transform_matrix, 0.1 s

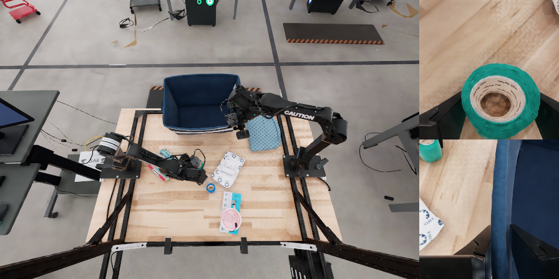R 149 -82 220, 9 51 -86, 93 26 26, 13. L -3 74 30, 41 -43 -80, -74 -67 -2, 50. Camera -254 9 928, 42 0 -91, -1 -100 -1
right matrix: -0.354 0.930 0.093 0.149 0.820 0.262 0.508 -0.082 0.449 0.257 -0.856 0.220; gripper: 0.013
left matrix: 0.532 -0.739 0.413 -0.003 -0.602 -0.673 -0.430 0.074 0.596 -0.020 -0.803 0.030; gripper: 0.050

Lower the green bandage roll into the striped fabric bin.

right matrix: -0.354 0.931 0.093 0.149 0.821 0.261 0.508 -0.082 0.448 0.256 -0.856 0.220; gripper: 0.000
left matrix: 0.532 -0.739 0.413 -0.003 -0.601 -0.673 -0.430 0.073 0.596 -0.020 -0.803 0.029; gripper: 0.008
